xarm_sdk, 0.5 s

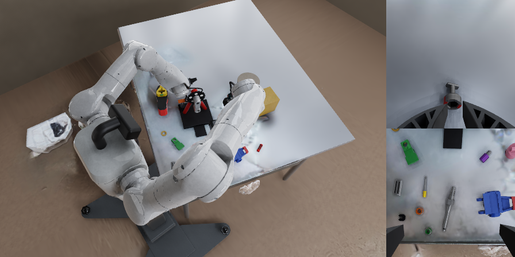R 391 -122 334, -5 21 -98, 94 -32 -12, 89. L 560 385 27, 52 47 -71, 85 -39 36, 24. Camera -6 -449 1199, 30 41 -86, 81 -59 0
right.set_servo_cartesian([391.3, -122.3, 334.2, -173.0, -10.5, 70.1])
right.set_gripper_position(843)
left.set_servo_cartesian([559.6, 384.9, 26.8, 153.1, -37.2, 82.5])
left.set_gripper_position(223)

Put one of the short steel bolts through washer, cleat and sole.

right.set_servo_cartesian([391.4, -122.2, 334.1, -173.1, -10.5, 70.1])
left.set_servo_cartesian([562.2, 388.7, 20.3, 153.4, -37.1, 82.2])
left.set_gripper_position(235)
